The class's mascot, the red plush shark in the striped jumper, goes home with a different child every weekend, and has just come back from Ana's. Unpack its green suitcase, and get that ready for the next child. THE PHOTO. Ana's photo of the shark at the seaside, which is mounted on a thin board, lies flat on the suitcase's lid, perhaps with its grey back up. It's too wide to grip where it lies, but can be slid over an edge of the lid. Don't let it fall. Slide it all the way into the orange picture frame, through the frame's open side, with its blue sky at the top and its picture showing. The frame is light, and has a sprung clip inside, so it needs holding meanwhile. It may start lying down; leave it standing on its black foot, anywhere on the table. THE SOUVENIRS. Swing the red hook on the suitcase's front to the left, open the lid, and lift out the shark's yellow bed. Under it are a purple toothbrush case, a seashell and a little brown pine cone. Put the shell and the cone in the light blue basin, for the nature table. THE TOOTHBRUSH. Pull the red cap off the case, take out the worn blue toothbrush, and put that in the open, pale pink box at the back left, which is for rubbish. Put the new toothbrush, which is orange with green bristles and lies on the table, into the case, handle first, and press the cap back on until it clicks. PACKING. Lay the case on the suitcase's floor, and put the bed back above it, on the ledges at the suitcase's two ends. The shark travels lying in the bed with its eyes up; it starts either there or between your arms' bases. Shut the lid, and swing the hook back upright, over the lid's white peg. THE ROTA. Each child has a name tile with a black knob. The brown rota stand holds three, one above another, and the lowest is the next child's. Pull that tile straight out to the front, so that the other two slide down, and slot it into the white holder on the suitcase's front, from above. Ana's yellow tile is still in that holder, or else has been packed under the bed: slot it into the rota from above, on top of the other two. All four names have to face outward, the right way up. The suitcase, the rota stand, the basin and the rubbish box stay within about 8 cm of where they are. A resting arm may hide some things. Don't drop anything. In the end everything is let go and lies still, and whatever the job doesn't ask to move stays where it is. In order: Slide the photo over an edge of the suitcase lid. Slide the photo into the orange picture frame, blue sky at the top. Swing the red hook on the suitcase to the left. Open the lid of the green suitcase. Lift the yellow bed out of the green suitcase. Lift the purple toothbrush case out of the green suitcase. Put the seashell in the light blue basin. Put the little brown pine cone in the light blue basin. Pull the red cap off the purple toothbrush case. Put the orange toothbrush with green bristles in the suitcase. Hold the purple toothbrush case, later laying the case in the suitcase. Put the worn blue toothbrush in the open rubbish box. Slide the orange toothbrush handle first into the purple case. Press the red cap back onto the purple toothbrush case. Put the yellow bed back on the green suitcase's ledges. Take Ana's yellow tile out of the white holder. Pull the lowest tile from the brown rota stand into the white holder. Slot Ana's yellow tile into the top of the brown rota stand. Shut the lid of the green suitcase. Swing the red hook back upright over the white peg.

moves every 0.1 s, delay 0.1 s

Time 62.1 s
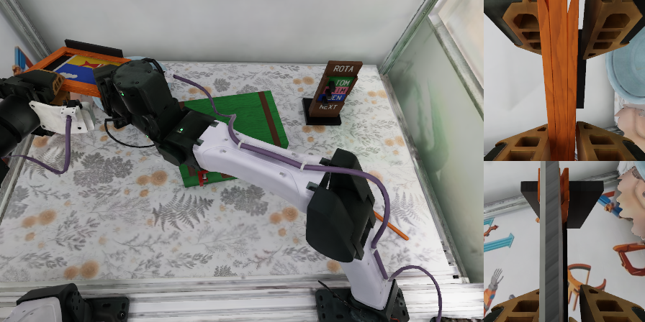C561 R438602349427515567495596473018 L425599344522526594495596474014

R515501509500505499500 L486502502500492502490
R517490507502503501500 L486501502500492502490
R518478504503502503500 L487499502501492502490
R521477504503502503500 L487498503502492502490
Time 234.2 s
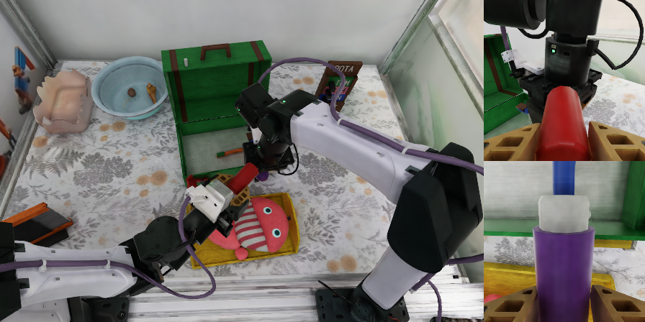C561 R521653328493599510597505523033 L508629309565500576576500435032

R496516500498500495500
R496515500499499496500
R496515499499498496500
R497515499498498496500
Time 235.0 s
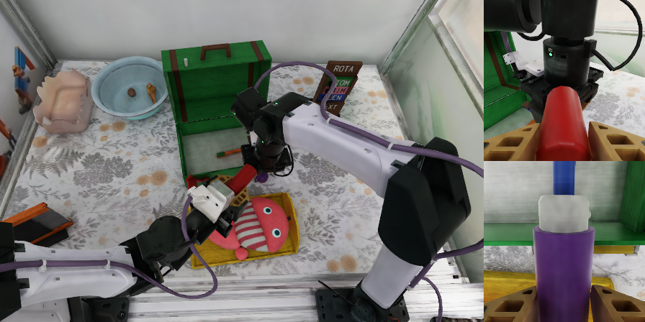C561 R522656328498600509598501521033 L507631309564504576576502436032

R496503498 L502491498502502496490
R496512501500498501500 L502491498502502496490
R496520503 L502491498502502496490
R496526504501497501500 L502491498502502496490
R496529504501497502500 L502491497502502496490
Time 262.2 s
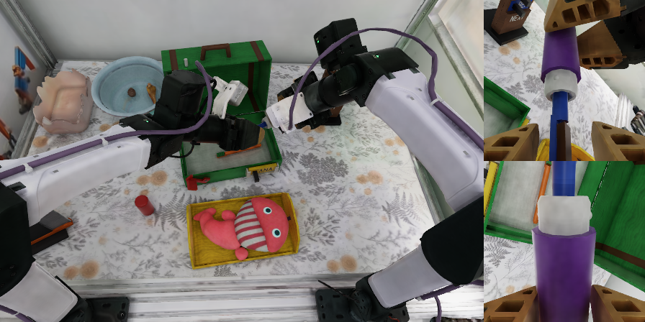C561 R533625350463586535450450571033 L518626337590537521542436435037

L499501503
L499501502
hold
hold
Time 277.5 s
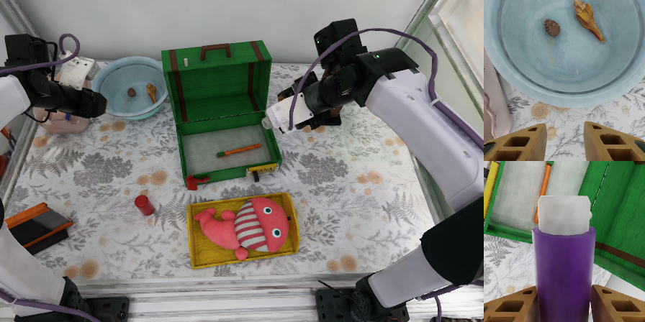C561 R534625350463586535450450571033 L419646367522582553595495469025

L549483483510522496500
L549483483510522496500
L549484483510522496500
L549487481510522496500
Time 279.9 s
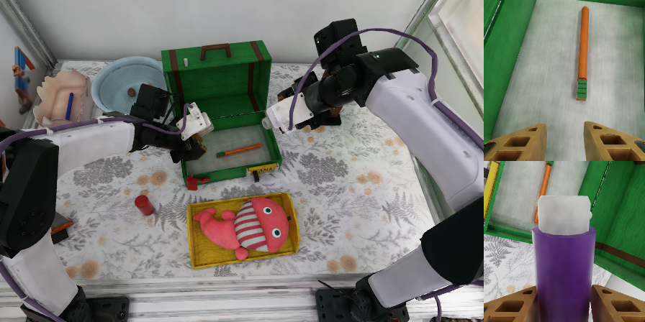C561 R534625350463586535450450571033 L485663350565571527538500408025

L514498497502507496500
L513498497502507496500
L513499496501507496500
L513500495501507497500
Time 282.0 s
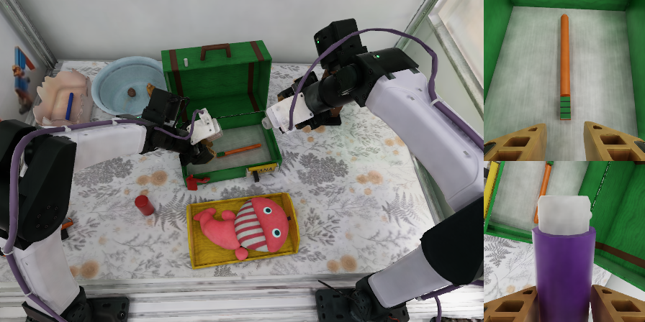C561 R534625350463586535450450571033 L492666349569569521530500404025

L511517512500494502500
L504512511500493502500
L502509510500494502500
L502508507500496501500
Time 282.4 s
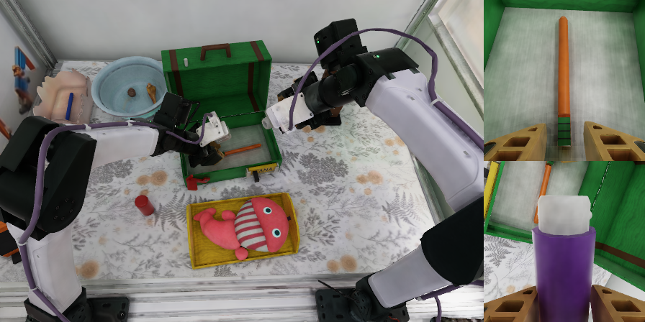C561 R534625350463586535450450571033 L496670350569569521530500405025

L504510505500497501500
L504511503
L504511502499498502500
L504510503
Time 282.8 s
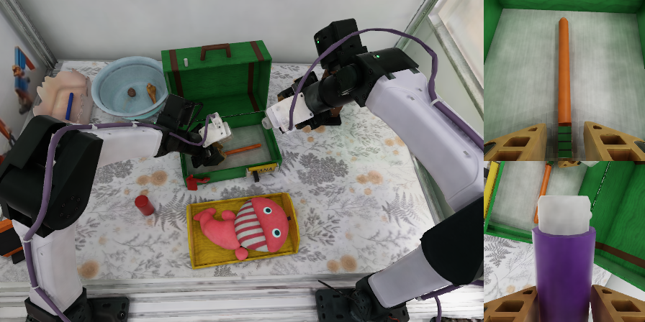C561 R534625350463586535450450571033 L498671350570569521529500404025

L504509503499498501500
L501508503
L499507503499497501500
L498505503499497501500
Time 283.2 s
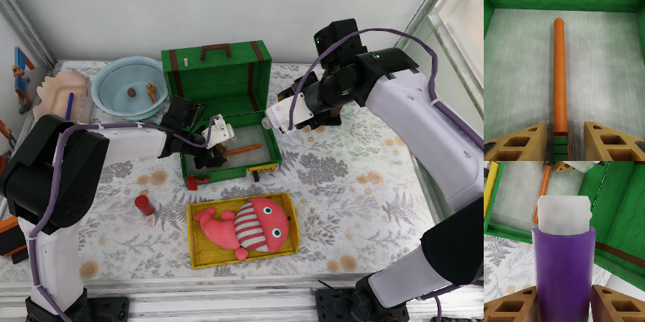C561 R534625350463586535450450571033 L500673350570569520528500404025

L498504503499497501500
L498504503499497501500
L498504503499497501500
L498504503499497501500
L498503503
L498502503
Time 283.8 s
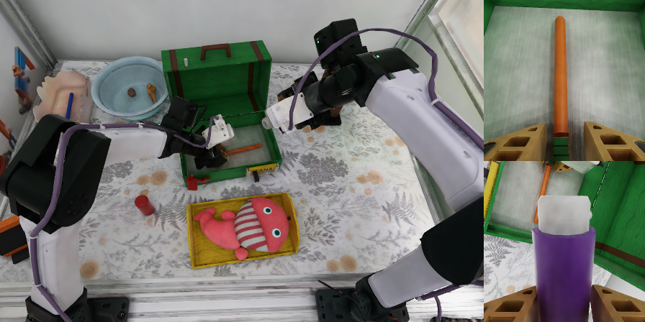C561 R534625350463586535450450571033 L500673350570569520529499404025

L498501502
L499501501
hold
hold
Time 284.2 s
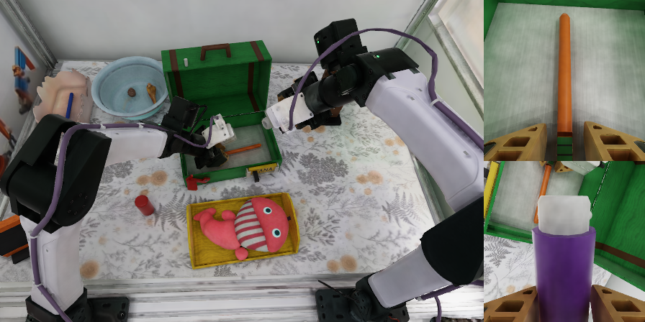C561 R534625350463586535450450571033 L500674351569569522531499405025

hold
hold
R512505508503505502490 L500500499500501500474
R524510515505511504490 L500500499500501500474
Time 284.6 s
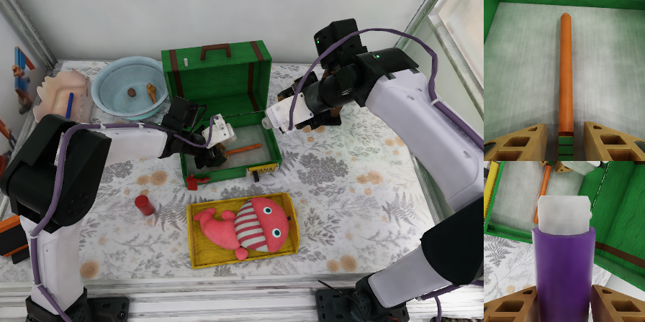C561 R534625351463586535450449571033 L500674351569569522531499405018

R530513518507513505490 L500500499500501500491
R532514516507514505490 L500500499500501500491
R530512515507513505490 L500500499500501500491
R529511513507512504490
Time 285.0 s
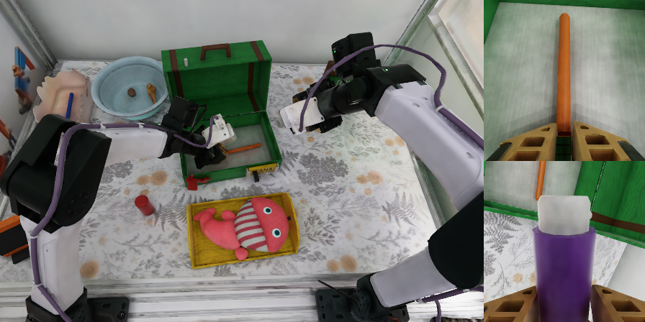C561 R544631355466584542460447575033 L500674351569569522531499405010

R528516508504511504490
R527521503502511503490
R518516500501508503490
R494507498502501503490 L499494498500502499491
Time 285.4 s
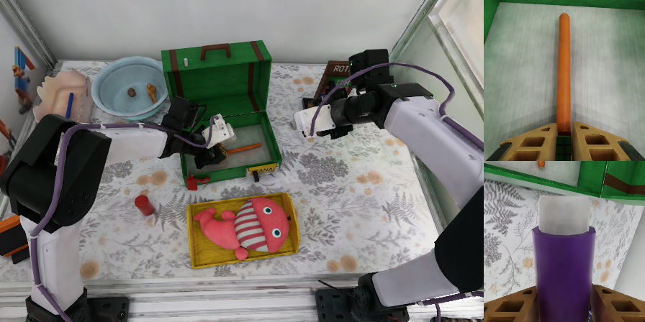C561 R555639356470584546470446579033 L500674351569569522531499405010

R473497497503495502490 L498487497501503499491
R476495499503494501490 L494475491498503500491
R485497500502495500490 L490464484495504500491
R497497502 L489450484494500499491
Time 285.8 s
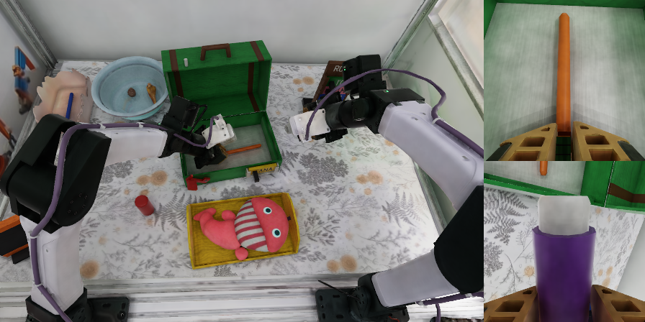C561 R551640355468583546467445577033 L499673350568570520529499404010

R500497503 L490438488494497496491
R500497503 L494446494496497495491
R500497503 L501450487492494494491
R500497502 L507455477487492494491
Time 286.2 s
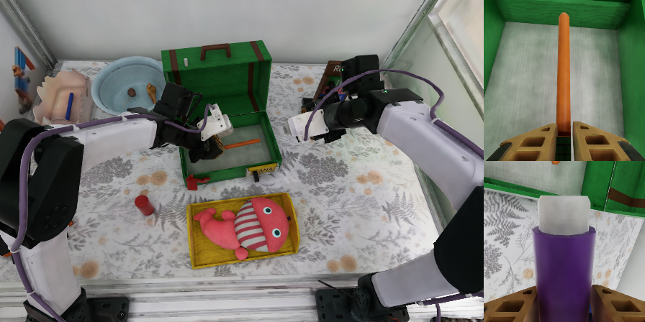C561 R550640355468583545466445576033 L498661348569570518530496405010

R499497502 L509458474485491494491
R499497502 L512454472486491493491
R499497502 L514454472486492493491
R499498501 L513456474487492493491
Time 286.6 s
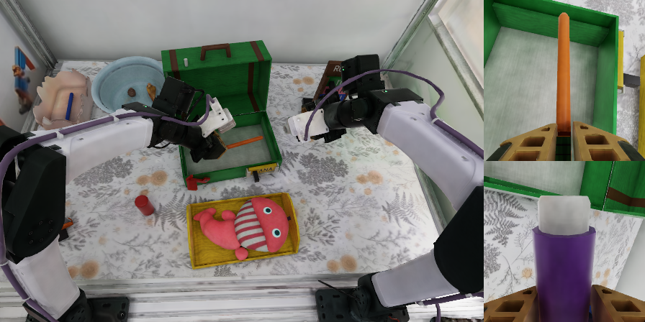C561 R550640356468583546466445576033 L500654343569570516537483409010

R499498501 L511460477489493493491
R499498501 L509464481492494494491
L508467485494495495491
L508469487496496495491
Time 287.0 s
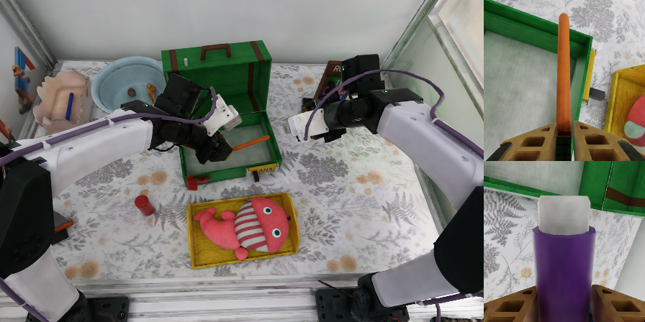C561 R550640356468583546466444576033 L503648338571569513542474413010

L507470490498497495491
L506470491499497495491
L506470492500497496491
L506469492501498496491
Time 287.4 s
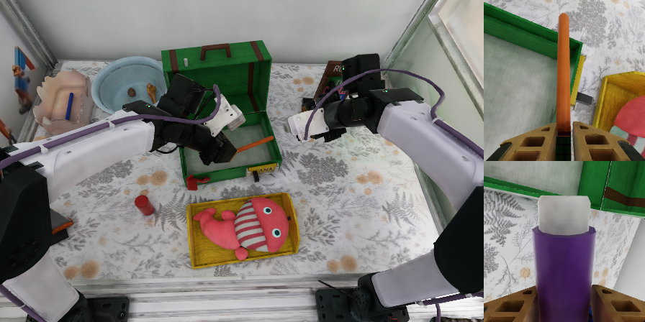C561 R550639356468582547466444576033 L506646336572569512543470415010

L506469493502498496491
L502472495502498496491
L500475496502497497491
L499477497502498497491
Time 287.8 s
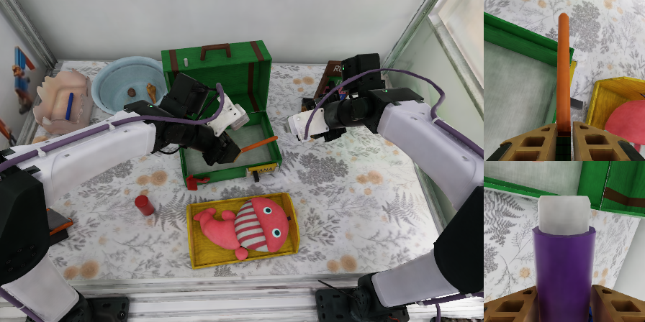C561 R550639356468582547466444576033 L508644335573568512543468416010

L499477497502498497491
L499478497502498498491
L499478497502498498491
L499480498503499498491
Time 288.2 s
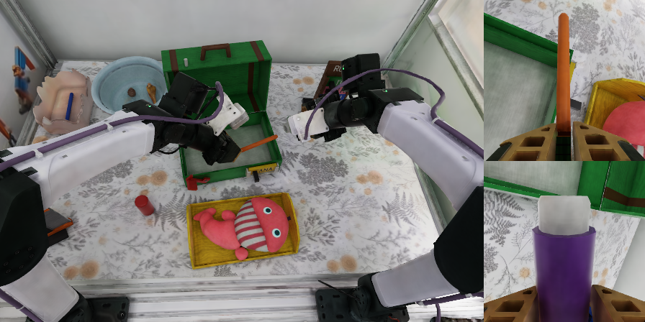C561 R550639356468582547466444576033 L508642334573567512544468416010

L500487499
L499496500
L499503500
L499504500
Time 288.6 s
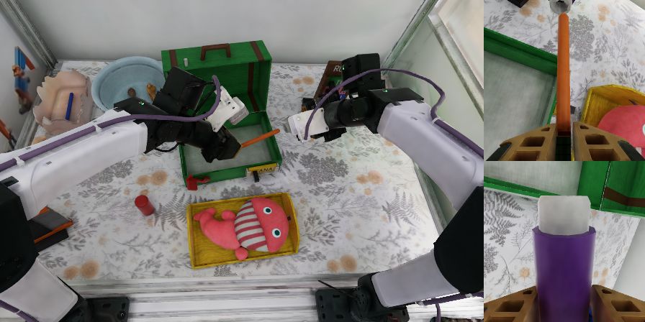C561 R550639356468582547466444576033 L508637334574565515544469415010

L500503501
L500503501
L500503500
L500502500
L500502500
L500502500
L500502500
L500502500
L500502500
L500502500
L500502500
L500502500
L500502500
L500502500
R494500498500499500490
R488500496500497500490 L500502500
R487501496500497500490
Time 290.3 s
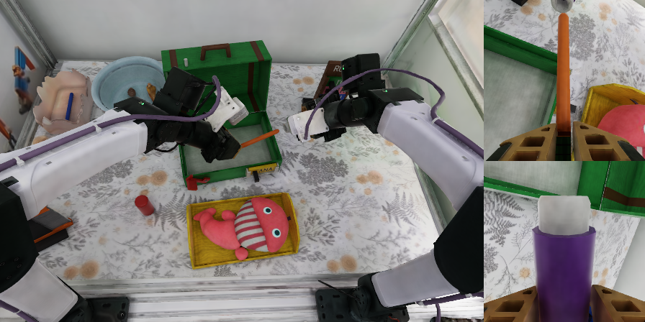C561 R550639356468582547466444576033 L507637334574566515544469416010

R486500495500496500490
R488501496500497500490 L500502500
R490501496500497500490
R491501497
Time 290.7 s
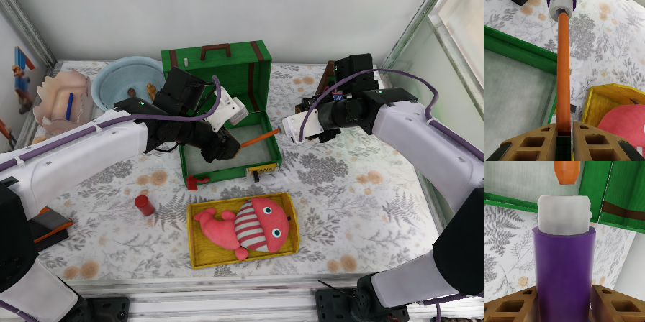C561 R546639355466582545464444574033 L507637334574566515544469416010

R491501496500497500490 L500502500
R490501496500497500490
R491501496500497500490
R492501497
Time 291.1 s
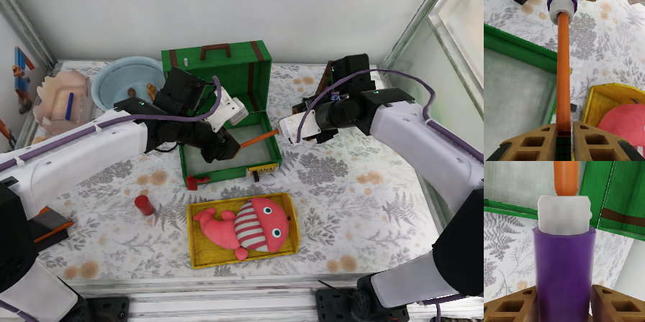C561 R544639354465582545463444574033 L507638334573566515545470416010

R494501497
R496501498
R496501498
R496501498
R497501498
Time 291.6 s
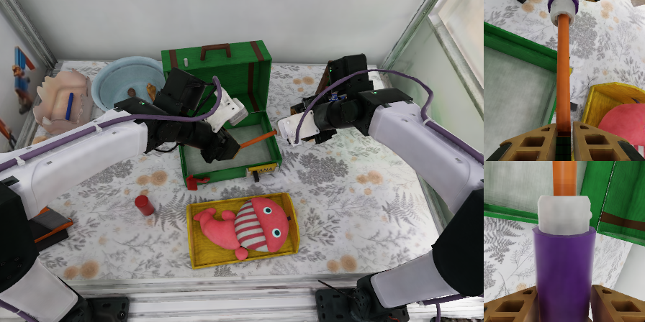C561 R543639354464582544462444574033 L507638334573567515545470416010

R498501498
hold
hold
hold
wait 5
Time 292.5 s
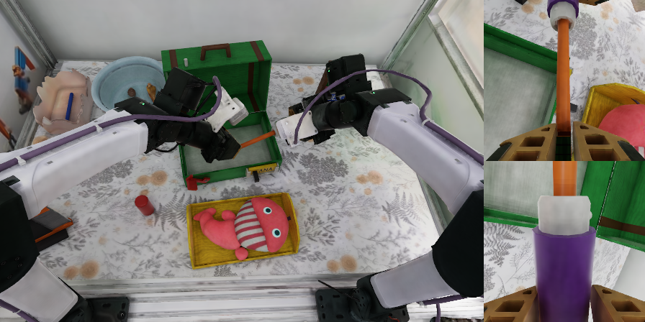C561 R542639354464582544461444573033 L507638334574566515545470416010

R501502500
R501502500
R500502499
R500502499
R500502500
R501502500
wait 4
L507507505498498502509
L514515510496497504500
L523514515496497504500
L528510518497496505500
R498498501 L526505519499496504500
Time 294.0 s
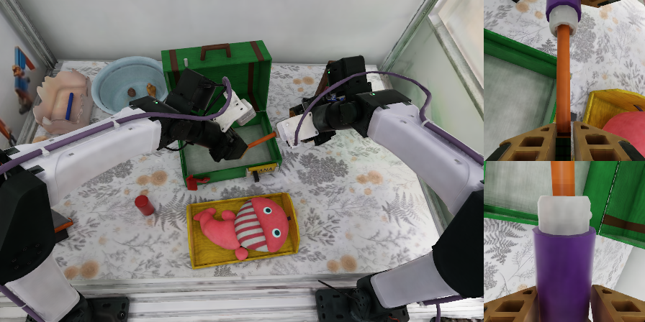C561 R544640354466583545461444573033 L513641336574566512543467416010

R490497498500498503490 L524503518500496504500
R484497496499496505490 L522501517502496504500
R481496495499495507490 L517500514503495503500
R479496494499495508490 L520491514505496501500
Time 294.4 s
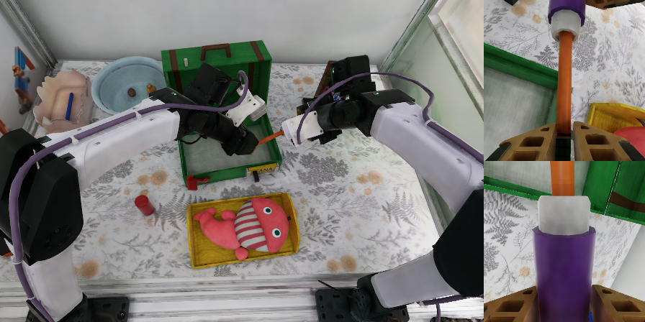C561 R548640355473584547461445574033 L518642339573568509543465417010

R478496494498494508490 L525481514506497498500
R478496494498495509490 L524481514507497498500
R476497492498494509490 L521482512507497497500
R474497492497494509490 L519482511507497497500
